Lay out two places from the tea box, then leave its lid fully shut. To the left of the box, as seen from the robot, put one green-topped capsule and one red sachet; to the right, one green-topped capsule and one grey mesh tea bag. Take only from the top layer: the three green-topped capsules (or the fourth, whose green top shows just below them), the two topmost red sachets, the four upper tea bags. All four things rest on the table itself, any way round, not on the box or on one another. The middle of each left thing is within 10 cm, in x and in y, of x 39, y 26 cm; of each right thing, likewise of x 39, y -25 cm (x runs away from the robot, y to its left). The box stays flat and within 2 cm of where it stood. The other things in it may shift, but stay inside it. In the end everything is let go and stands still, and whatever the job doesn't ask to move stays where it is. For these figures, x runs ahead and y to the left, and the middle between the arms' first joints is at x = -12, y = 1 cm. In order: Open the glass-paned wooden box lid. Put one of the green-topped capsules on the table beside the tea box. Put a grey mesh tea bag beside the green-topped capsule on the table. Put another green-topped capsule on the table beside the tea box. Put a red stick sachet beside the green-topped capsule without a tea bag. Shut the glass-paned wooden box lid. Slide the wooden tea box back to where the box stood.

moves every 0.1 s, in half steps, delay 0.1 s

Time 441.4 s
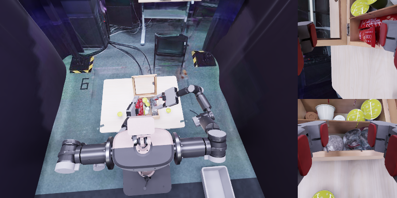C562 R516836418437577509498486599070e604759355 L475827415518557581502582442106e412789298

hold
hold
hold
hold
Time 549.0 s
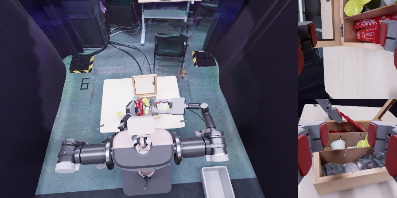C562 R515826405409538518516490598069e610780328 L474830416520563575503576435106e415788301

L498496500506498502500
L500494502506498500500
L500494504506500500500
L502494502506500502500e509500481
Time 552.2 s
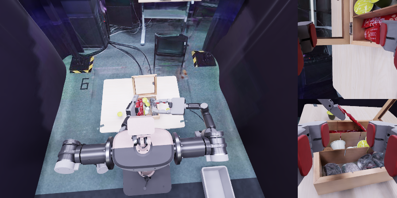C562 R515826405409538518516490598068e610780328 L474826417517556581503582443106e417788293

hold
hold
hold
hold
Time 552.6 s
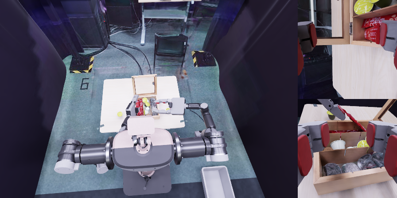C562 R515826405409538518516490598069e610780328 L474826417517556581503582443106e417788293

hold
hold
hold
hold
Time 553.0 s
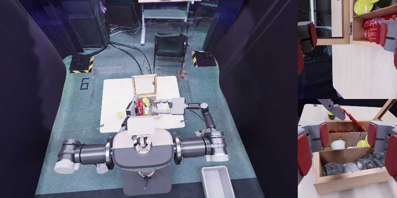C562 R515826405409538518516490598071e610780328 L474826417517556581503582443106e417788293

hold
hold
hold
hold
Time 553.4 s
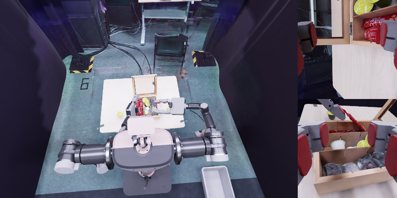C562 R515826405409538518516490598070e610780328 L474826417517556581503582443106e417788293

hold
hold
hold
hold
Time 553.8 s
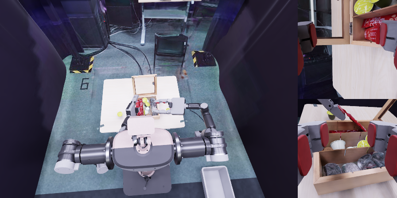C562 R515826405409538518516490598069e610780328 L474826417517556581503582443106e417788293

hold
hold
hold
hold
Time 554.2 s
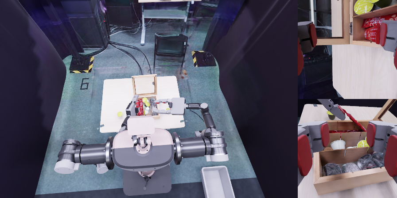C562 R515826405409538518516490598068e610780328 L474826417517556581503582443106e417788293

hold
hold
hold
hold
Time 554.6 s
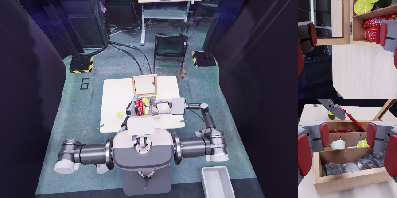C562 R515826405409538518516490598069e610780328 L474826417517556581503582443106e417788293

hold
hold
hold
hold
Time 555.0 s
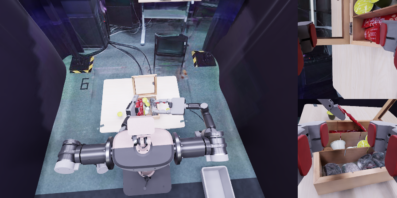C562 R515826405409538518516490598070e610780328 L474826417517556581503582443106e417788293

hold
hold
hold
hold
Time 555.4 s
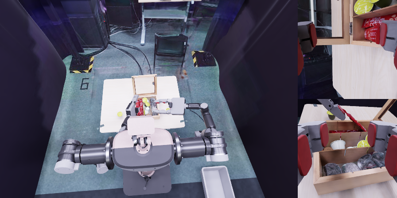C562 R515826405409538518516490598068e610780328 L474826417517556581503582443106e417788293

hold
hold
hold
hold
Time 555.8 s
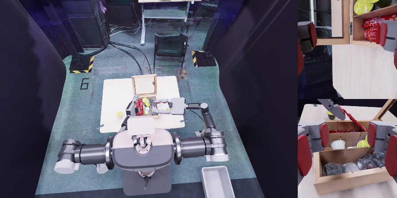C562 R515826405409538518516490598069e610780328 L474826417517556581503582443106e417788293

hold
hold
hold
hold
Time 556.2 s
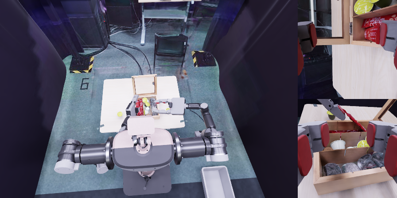C562 R515826405409538518516490598068e610780328 L474826417517556581503582443106e417788293

hold
hold
hold
hold
